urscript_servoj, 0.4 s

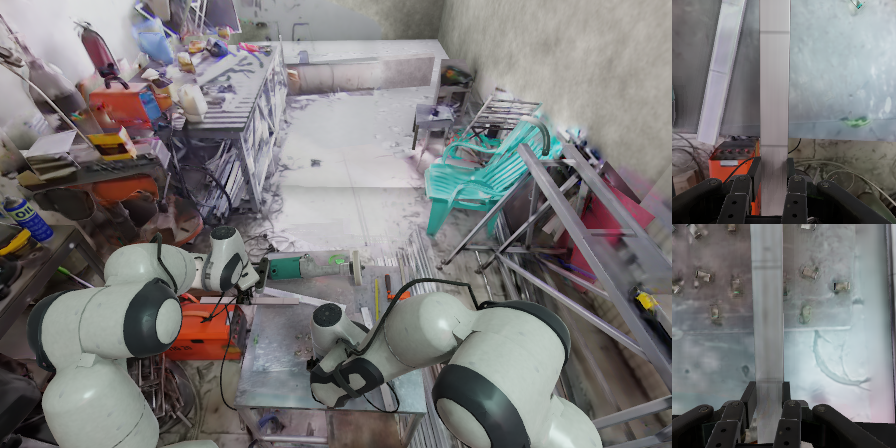R joints 0 7 44 -150 -8 153 48, 301 -1 69, -3 -1 -100, 4 -100 1, 26. L joints 14 18 -15 -127 9 144 82, 553 299 90, 0 0 -100, -100 0 0, 26. Camera -75 -44 1107, 70 3 -71, 2 -100 -2
servoj([-0.0041, 0.1278, 0.7601, -2.6173, -0.1405, 2.6736, 0.8418]) # right
rq_move(179) # right
servoj([0.2486, 0.3114, -0.2615, -2.2208, 0.1603, 2.5176, 1.4369]) # left
rq_move(180) # left

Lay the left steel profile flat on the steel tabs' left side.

servoj([0.1549, 0.3324, 0.6773, -2.3880, -0.2630, 2.5766, 1.0392]) # right
rq_move(254) # right
rq_move(254) # left
